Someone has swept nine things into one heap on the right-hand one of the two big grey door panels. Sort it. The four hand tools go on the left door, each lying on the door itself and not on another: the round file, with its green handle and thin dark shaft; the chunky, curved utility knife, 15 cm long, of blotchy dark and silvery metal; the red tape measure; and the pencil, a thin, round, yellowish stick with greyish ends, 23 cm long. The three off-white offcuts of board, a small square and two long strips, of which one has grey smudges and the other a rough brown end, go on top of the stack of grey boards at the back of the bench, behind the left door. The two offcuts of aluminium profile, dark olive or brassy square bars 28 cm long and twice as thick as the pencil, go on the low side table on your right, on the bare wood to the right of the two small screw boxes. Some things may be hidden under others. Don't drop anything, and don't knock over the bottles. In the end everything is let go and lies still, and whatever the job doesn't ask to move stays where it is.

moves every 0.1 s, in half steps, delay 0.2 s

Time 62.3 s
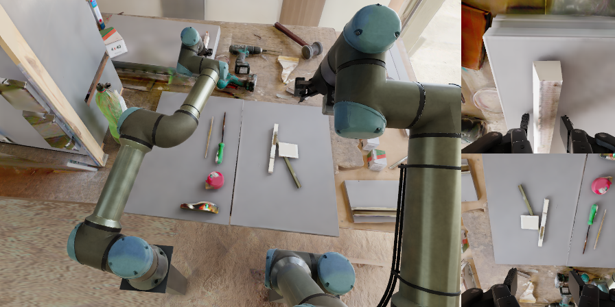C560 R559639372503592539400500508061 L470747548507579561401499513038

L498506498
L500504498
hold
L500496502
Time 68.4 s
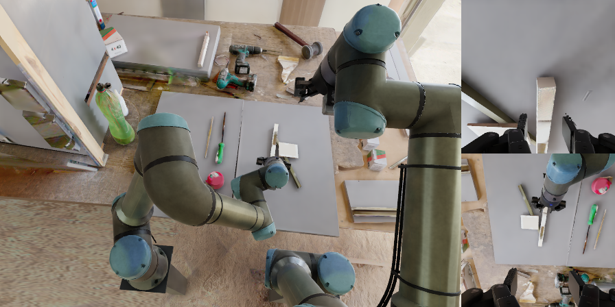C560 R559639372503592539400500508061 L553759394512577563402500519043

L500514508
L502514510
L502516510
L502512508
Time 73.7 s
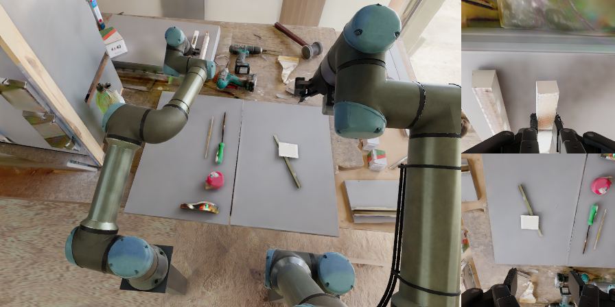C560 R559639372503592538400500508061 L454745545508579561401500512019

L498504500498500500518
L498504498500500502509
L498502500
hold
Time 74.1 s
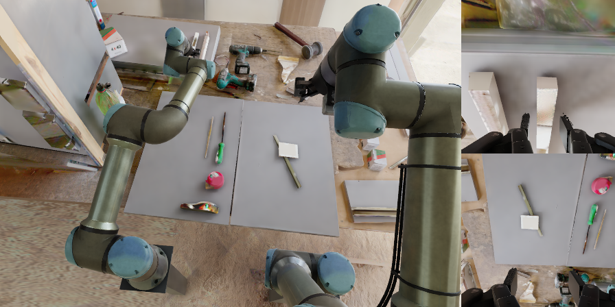C560 R559639372503592538400500508061 L454746545508579561401500512037

L502496502
hold
hold
hold
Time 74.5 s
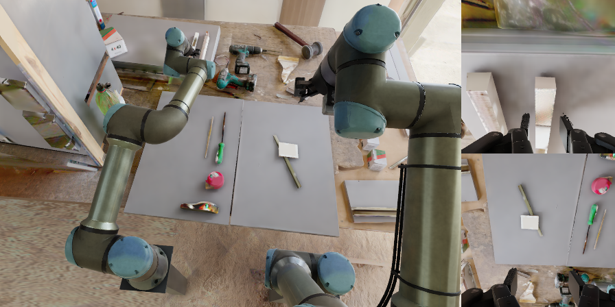C560 R559639372503592538400500508061 L454746545507579561401499512037

hold
L499476486
L499452474
L512414447500510500540
L523398431500520500540
L548402406498530500540
L563416395498532500536
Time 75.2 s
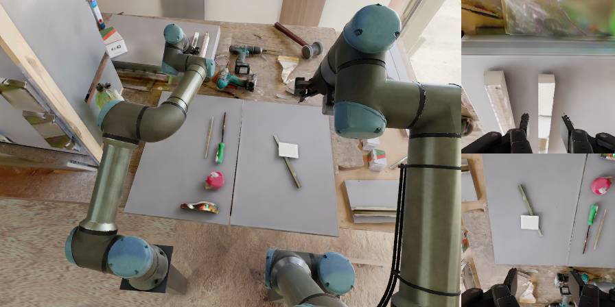C560 R559639372503592538400500508061 L455737539509579560401499516045

L583446386496534500524
L591464386498534500511
L599488387498536502500
L601496389498536502500
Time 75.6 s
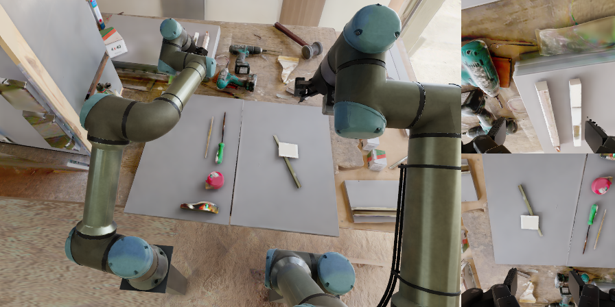C560 R559639372503592538400500508061 L467725519521581555407499536088

L603508391496536502500
L603512393496534500500
L603514393498534502500
L603514393498534502500
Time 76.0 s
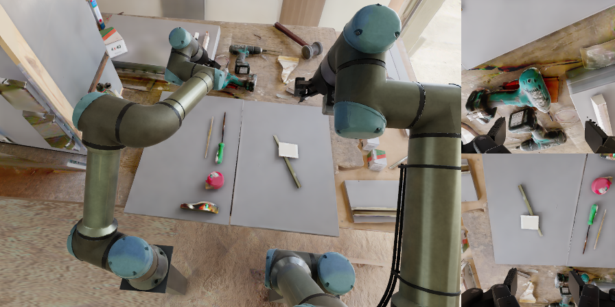C560 R559639372503592538400500508061 L486726499531583547417499556088

L603514393498536502500
L603516393498536502500
L603516393498536502500
L603514393498534502500
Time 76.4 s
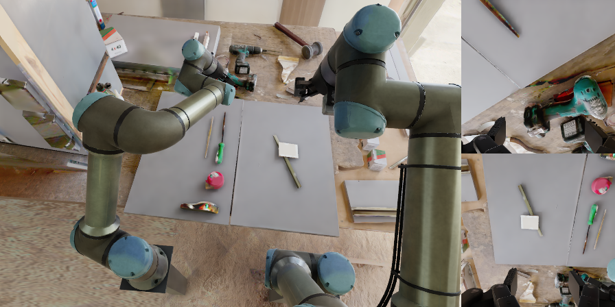C560 R559639372503592538400500508061 L505730479540584537432500573088

L603514393498534502500
L603516393500534504500
L603516393500536504500
L603516393498536504500
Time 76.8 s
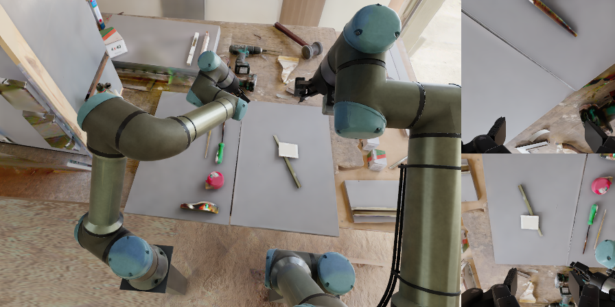C560 R559639372503592538400500508061 L524734459545585527450500586088

L603516391498536502500
L603518391498534502500
L601522393500534502500
L601524395500534504500
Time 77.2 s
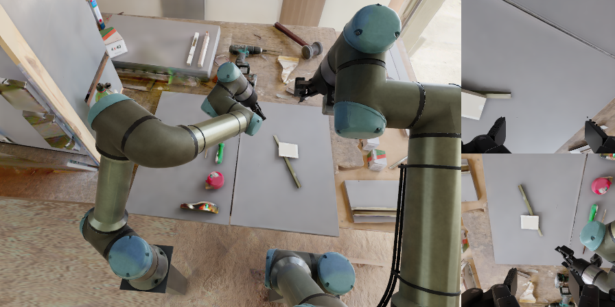C560 R559639372503592538400500508061 L543737439548587515470500596088

L601538397500536504500
L600550401500536504500
L590566418500534504500
L579572432500530504500
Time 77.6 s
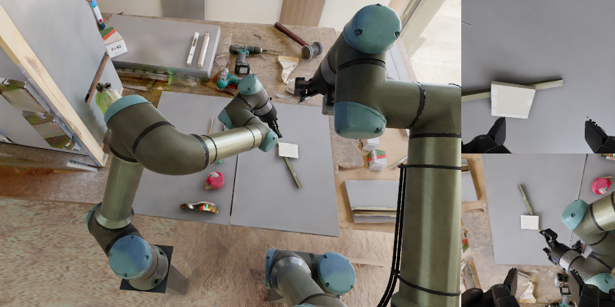C560 R559639372503592538400500508061 L562743420548588504492499600088

L554568459500520502500
L533556478500510500500
L514530495
L506512498
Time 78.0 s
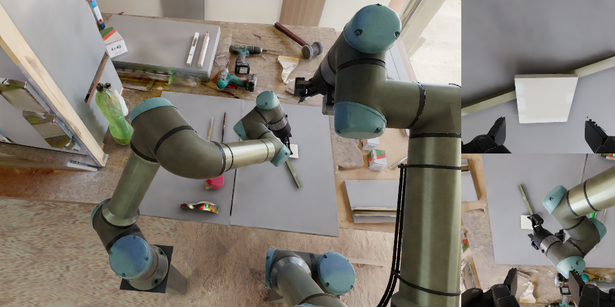C560 R559639372503592538400500508061 L575756408546589496509500600088

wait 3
L504504502
L508510502
L510514504
L510514502
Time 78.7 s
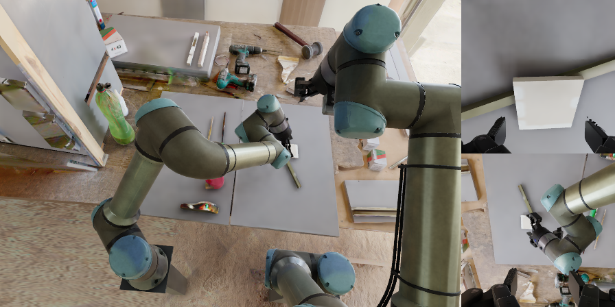C560 R559639372503592538400500508061 L576759408546589496510499600088

L508514502500500498500
L508516502
L508516502
L508516502
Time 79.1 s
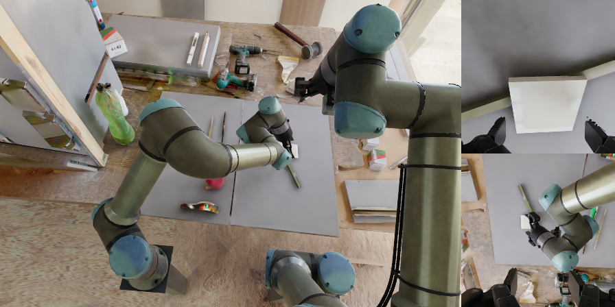C560 R559639372503592538400500508061 L578762408547588496510499599088

L508514500
L508514500
L508512500
L506512500
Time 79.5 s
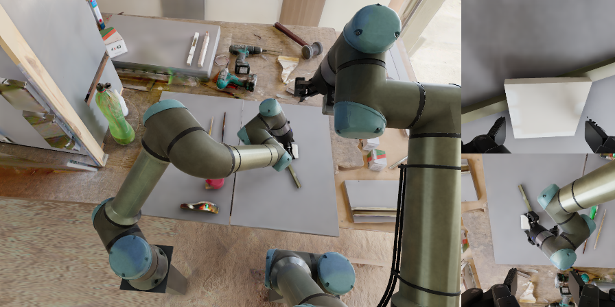C560 R559639372503592538400500508061 L579765408547588496510500599088

L504506502500500500460
L502502502500500500460
L500500502500500500460
L498500500500500500460
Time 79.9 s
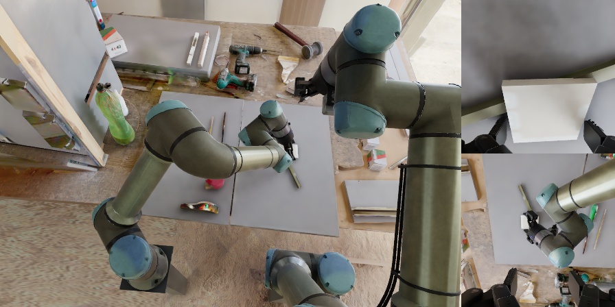C560 R559639372503592538400500508061 L580766408547588496510500599080

L498500500500500500460
L500500500500500500460
L500484500
L500468500
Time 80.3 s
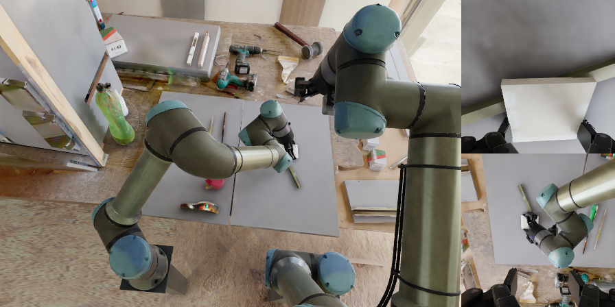C560 R559639372503592539400500508061 L580766408547588496510500599074

L498434504
L494410508500496498490
L464396536500484498490
L437398559500474498490
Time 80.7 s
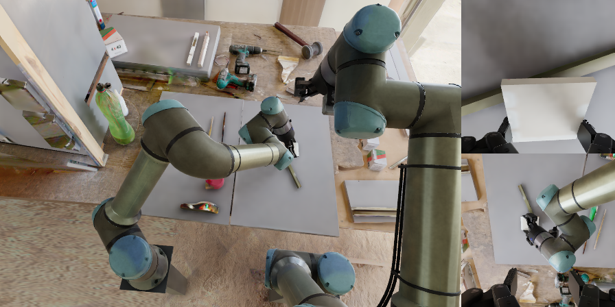C560 R559639372503592539400500508061 L580760408547588495510500600074

L404428587502468498490
L394458593502468498490
L383478602502466498490
L385478601500468498490
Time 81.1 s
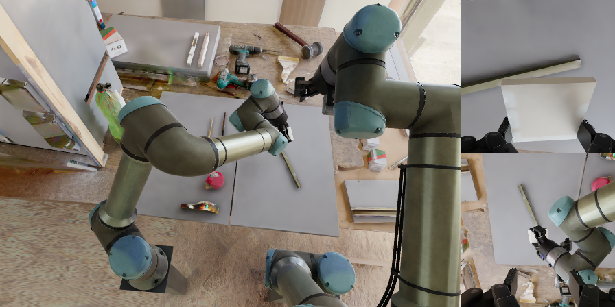C560 R559639372503592539400500508061 L567744420548588503494500600074

L383478602500468498490
L385478601500468498490
L385476601502466498490
L385478601502466498490
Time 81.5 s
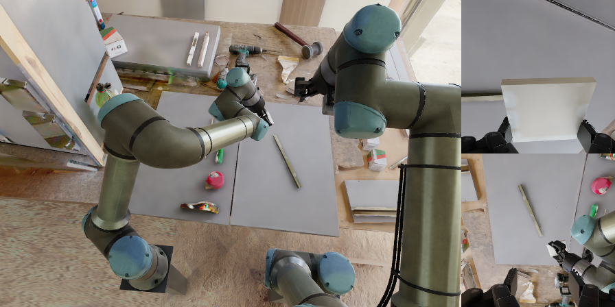C560 R559639372503592539400500508061 L546741438547587513474500597074

L385478601502466498490
L385478603502468498490
L385482601502468498490
L385482601502468498490
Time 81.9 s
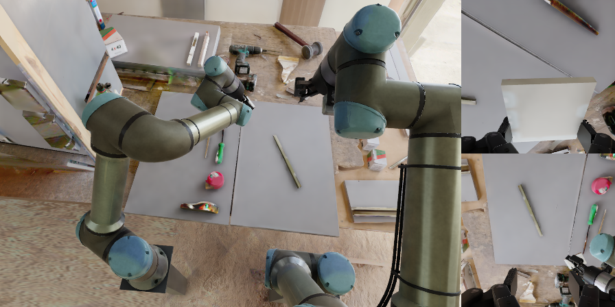C560 R559639372503592539400500508061 L524737457544587523454500589074

L385484601500466500490
L383484602500466500490
L383484602500468500490
L383482602502468498490
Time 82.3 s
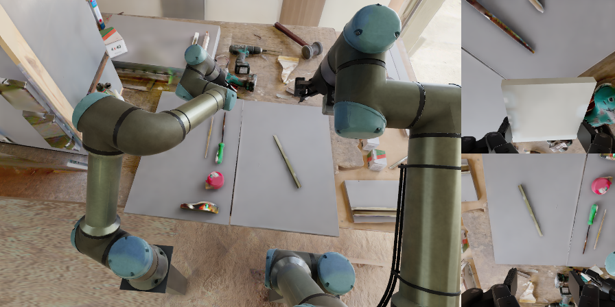C560 R559639372503592539400500508061 L503734476539586533436500577074

L383482602502468498490
L383484600502466498490
L383484602502466500490
L383484602502466500490
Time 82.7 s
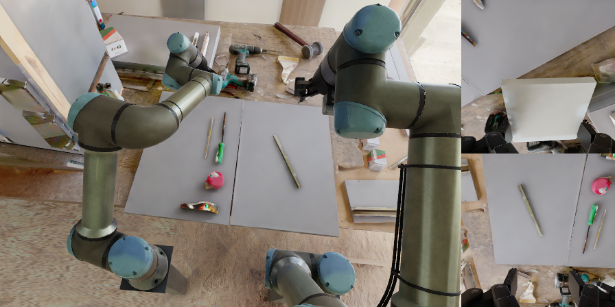C560 R559639372503592539400500508061 L481731494532585541422500562074

L383484602500468500490
L383486602500468498490
L387498603502468500490
L389512605502466500490
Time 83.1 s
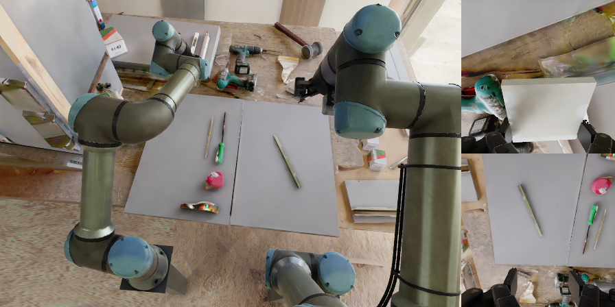C560 R559639372503592539400500508061 L460728513523585547410500544074

L401540607502468500490
L409560606502468500490
L438582587502472500490
L457586570500476500490
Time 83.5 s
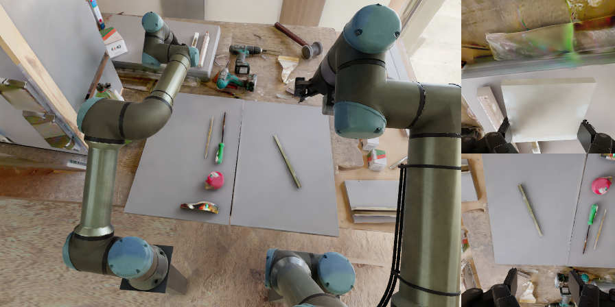C560 R559639372503592539400500508061 L440731533513584552403499525074

L482574545500488500490
L491554530
L499534514
L498522510
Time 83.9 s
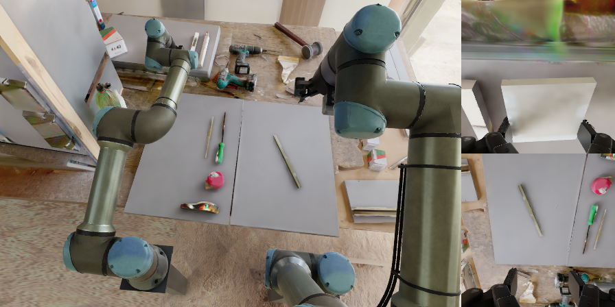C560 R559639372503592539400500508061 L433745545506584554401499513074

L498512504500500500514
L500506502500500500514
L500502500500500500514
L500498502500500500508
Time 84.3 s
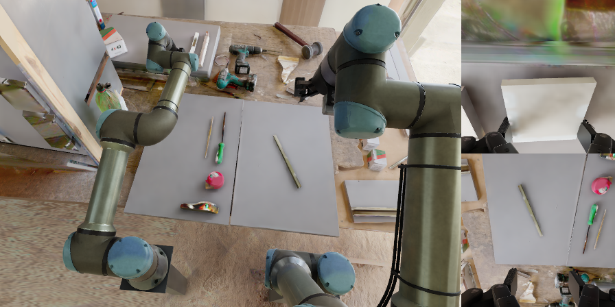C560 R559639372503592539400500508061 L433749546506584554401499513077

hold
hold
hold
hold
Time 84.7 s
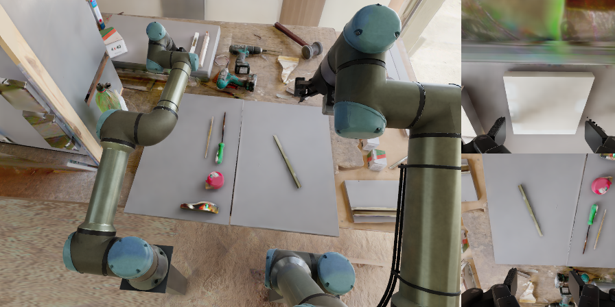C560 R559639372503592539400500508061 L433749546506584554401499513088

hold
R502526506498498500469 L499476486
R504554510494496500469 L499452474
R511596518490490500471 L501412446500518496500
R513618523488488501487 L505390432502534492500
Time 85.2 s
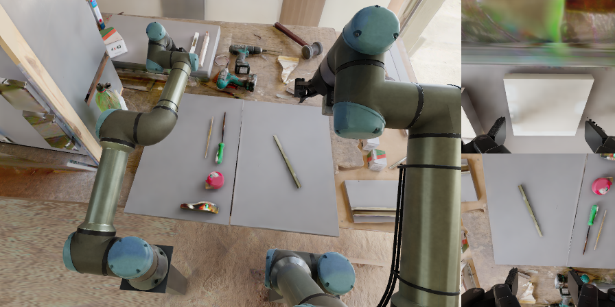C560 R559641373503593538400500507051 L433747545506584554401499513088

R515640527486486501500 L508382406501552486500
R515642529486488501500 L509386397501558484500
R515646529484486501500 L514400381499562484500
R515646529486486499500 L516410377497560486500
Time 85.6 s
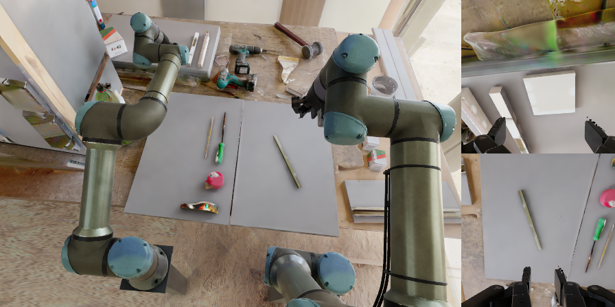C560 R562663377500595530400500500030 L434729531523583550406505535088

R515648529484486499500 L520422367497560486500
R517648529486486499500 L520426365495562486500
R517646529484486499500 L521436359495562486500
R517646527486486499500 L523442359493562488500
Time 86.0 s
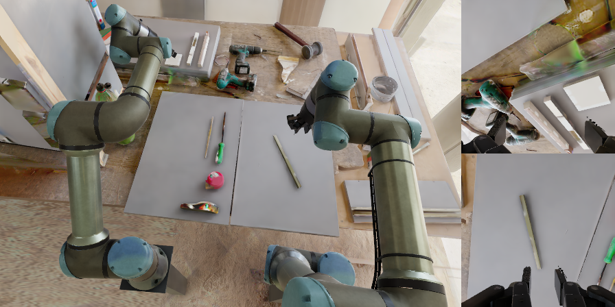C560 R564691382498598521400500491030 L437714508548581534428514568088

R515646527484486497500 L523446355493560488500
R515648525486486497500 L523446355491562488500
R513648523486486497500 L520450363492558490500
R513650521486486497500 L518452375492554492500
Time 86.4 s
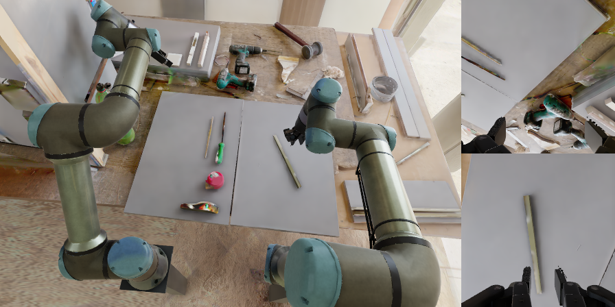C560 R568718388498599511402500482030 L441704481563577508462523590088

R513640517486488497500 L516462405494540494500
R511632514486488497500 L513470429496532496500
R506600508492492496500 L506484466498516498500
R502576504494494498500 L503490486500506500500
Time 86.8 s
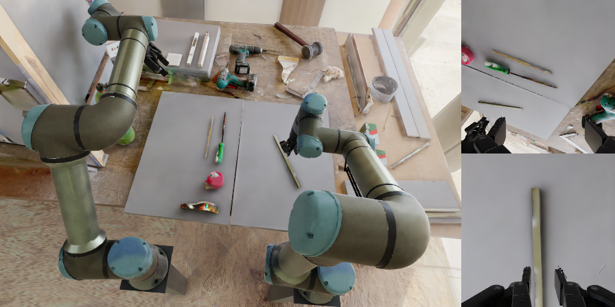C560 R570744391499600502404500473030 L444697460566574483492529595088

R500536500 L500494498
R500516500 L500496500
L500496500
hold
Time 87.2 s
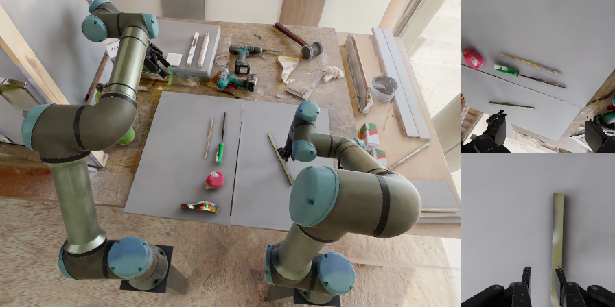C560 R570756392500600498405500470030 L445696457565573480497529596088

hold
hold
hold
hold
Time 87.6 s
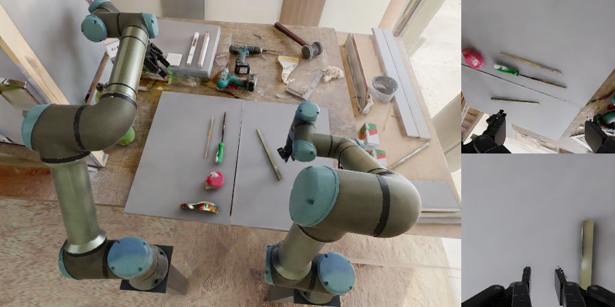C560 R570756392500600498405500470030 L445696457565573480497529596088

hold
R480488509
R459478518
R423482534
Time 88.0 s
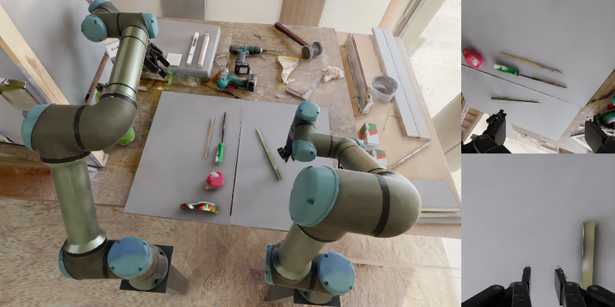C560 R570756392500600498405500470030 L445695457565573480497529596088

R406496542500502500500
R414514538
R435522527
R469518513
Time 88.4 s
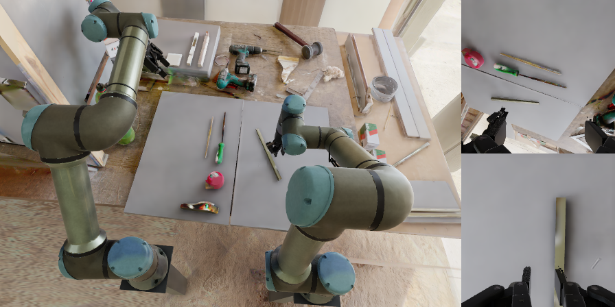C560 R557754398500600499404500471030 L445695457565573480497529596088

R486506507
hold
hold
R500506500
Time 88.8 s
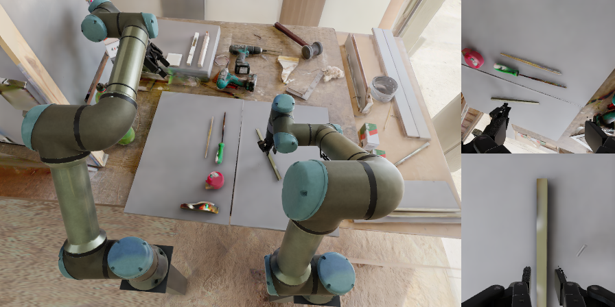C560 R551757401500600498404500471030 L445695457565573480497529596088

R500514500
R502522500
R502522498
R502522498
R500522498
R500522500
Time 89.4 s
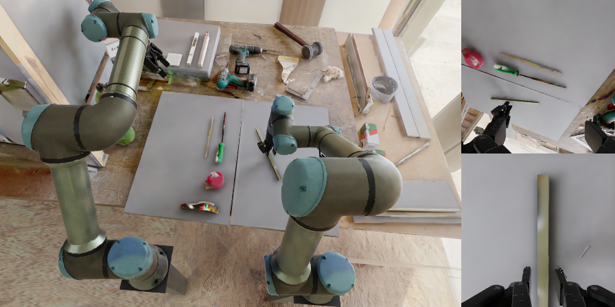C560 R551760401500600499404500471030 L445695457565573480497529596088

R500522498
R500518498
R500514498
R500508498500500500470
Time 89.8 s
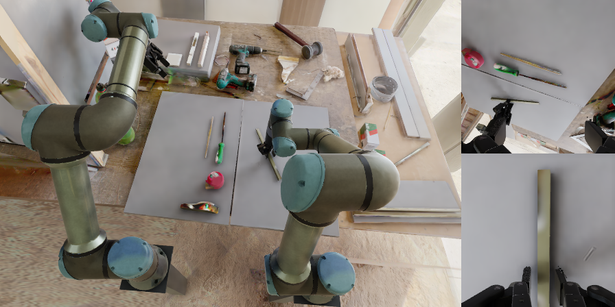C560 R551764401500600499404500471030 L445695457565573480497529596088

R500504498500500500470
R500502498500500500472
R500500500500500500485
R500500500500500500485
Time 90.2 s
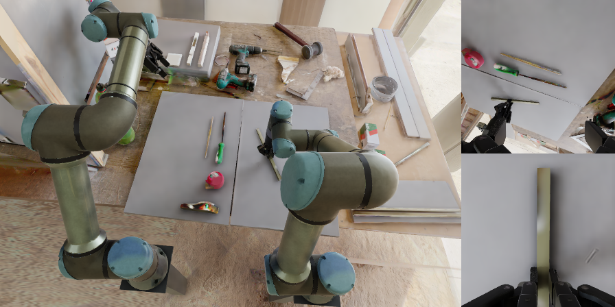C560 R551765401500600499404500471015 L445695457565573480497529596088

R500500498500500500485
R500484500
R500468500
R506436502
R512414501502502500490
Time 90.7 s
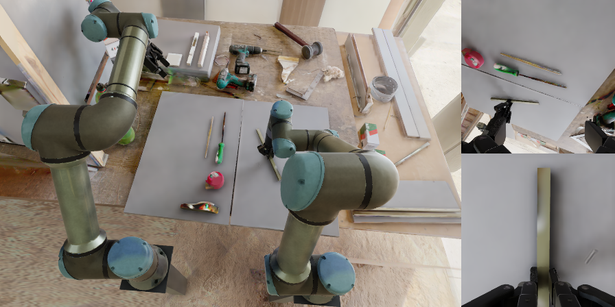C560 R551764401500600499404500471015 L445695457565573480497529596088

R556408503502512500490
R594416504502522500490
R634450504500528500490
R644478505500528500490
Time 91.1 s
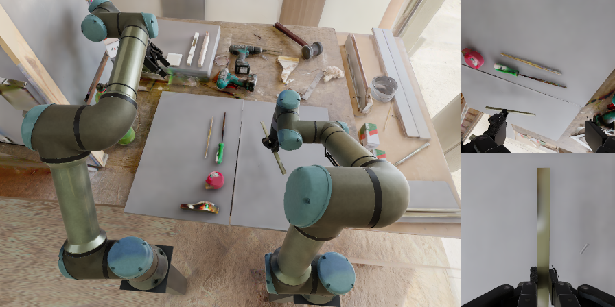C560 R557750401500600499403500475015 L445695457565573480497529596088

R654500505500528500490
R652500503500528500490
R652498503500528500490
R652498503500528500490
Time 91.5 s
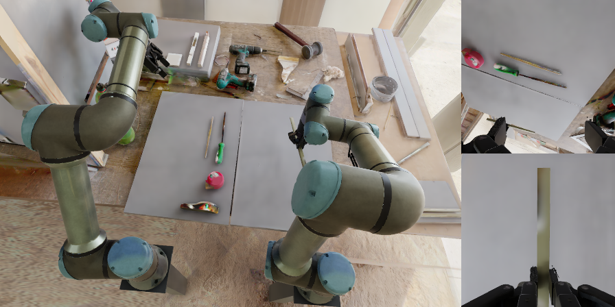C560 R584746402500600499400500493015 L445695457565573480497529596088

R654500503500528500490
R654502503500528500490
R654502505500528500490
R652500505500528500490
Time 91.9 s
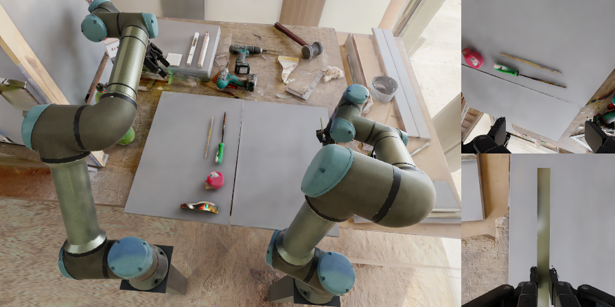C560 R612745402500600499401500511015 L445695457565573480497529596088

R652500503500528500490
R652500503500528500490
R652502503500528500490
R652500503500528500490
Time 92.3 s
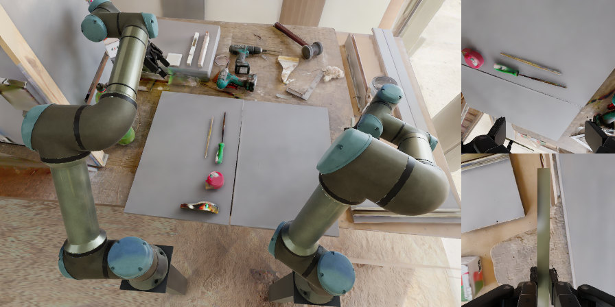C560 R640745403500600499404500529015 L445695457565573480497529596088

R652500503500528500490
R652500503500528500490
R654502503500528500490
R654502503500528500490
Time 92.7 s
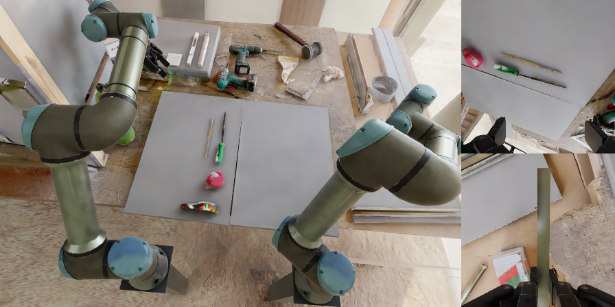C560 R669745404500600499411500546015 L445695457565573480497529596088

R652502503500528500490
R652504503500528500490
R650516503500528500490
R648528503500528500490
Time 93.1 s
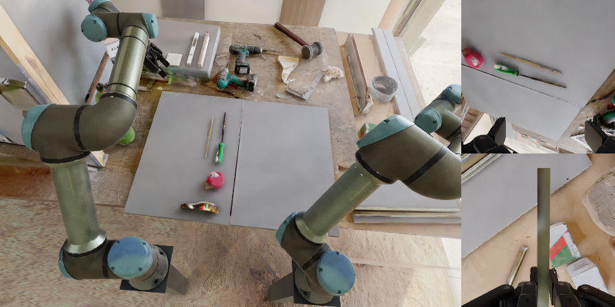C560 R697746405500600500421500561015 L445695457565573480497529596088

R636560504500528500490
R624584502500528500490
R592616502500528500490
R570630501500528500490
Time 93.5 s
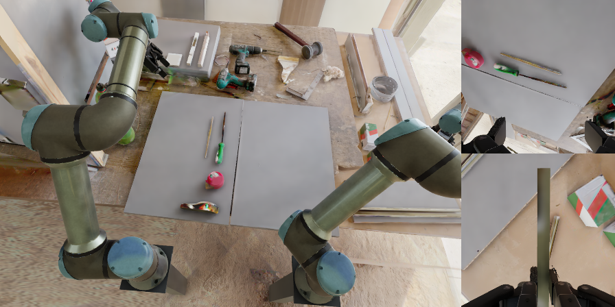C560 R724753405500600500433500574015 L445695457565573480497529596088

R536630500500524500490
R522618501500520500490
R506586500500510500490
R502564498
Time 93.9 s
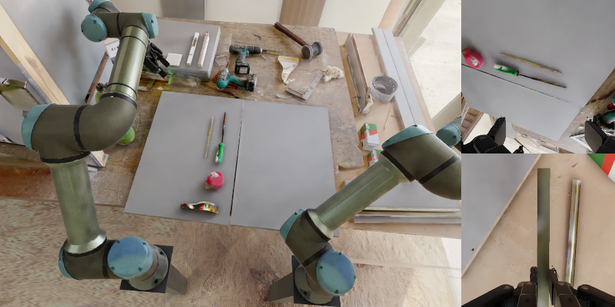C560 R735775406500600500446500584015 L445695457565573480497529596088

R500536498
R500526500
R500514500500500500518
R500508500500500500518
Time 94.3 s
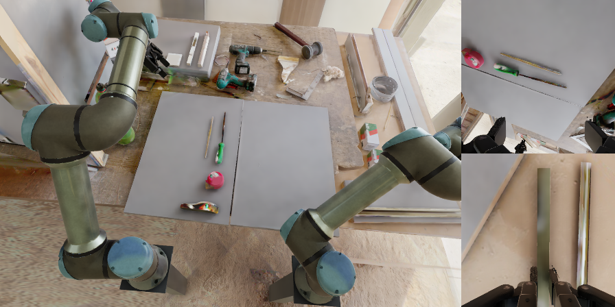C560 R736786406500600500449500586015 L445695457565573480497529596088

R500502500500500500518
R498502500500500500508
hold
hold
